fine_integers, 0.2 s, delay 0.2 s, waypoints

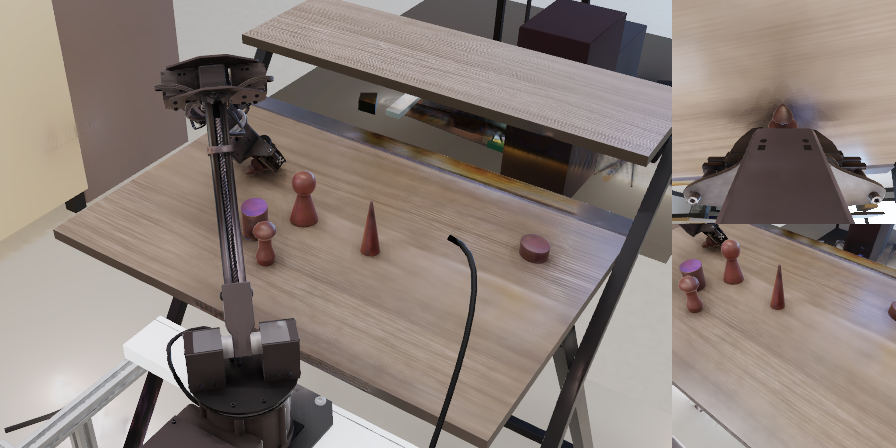R 404 275 17, 56 -11 -82, 21 98 1, 33. Camera -452 -395 680, 68 44 -59, 54 -84 0
40423,27481,1723,2773,25195,-730,3338

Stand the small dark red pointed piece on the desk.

40467,26077,5179,2775,25131,-670,0
